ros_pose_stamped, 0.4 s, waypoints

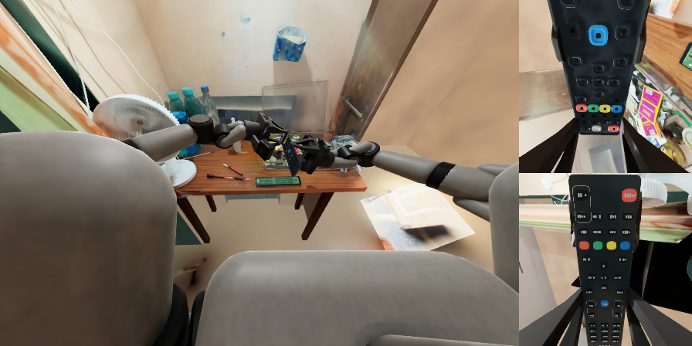R 422 -32 208, -5 95 31, -2 31 -95, 41. L 494 -13 212, 26 -92 -31, -2 31 -95, 41. Base. Camera 64 62 461, 72 0 -70, 0 -100 0
right_pose: {position: {x: 0.4219, y: -0.0315, z: 0.2075}, orientation: {x: -0.588, y: -0.013, z: 0.021, w: 0.809}}
right_gripper: {position: 0.0409}
left_pose: {position: {x: 0.4942, y: -0.0129, z: 0.2120}, orientation: {x: -0.086, y: 0.804, z: -0.580, w: 0.101}}
left_gripper: {position: 0.0410}
base: {forward: 0.0000, left: 0.0000, turn_left: 0.000}

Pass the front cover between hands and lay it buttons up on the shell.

right_pose: {position: {x: 0.4219, y: -0.0310, z: 0.2078}, orientation: {x: -0.588, y: -0.013, z: 0.020, w: 0.809}}
right_gripper: {position: 0.0325}
left_pose: {position: {x: 0.4943, y: -0.0129, z: 0.2124}, orientation: {x: -0.086, y: 0.804, z: -0.580, w: 0.101}}
left_gripper: {position: 0.0554}
base: {forward: -0.0002, left: 0.0002, turn_left: 0.000}
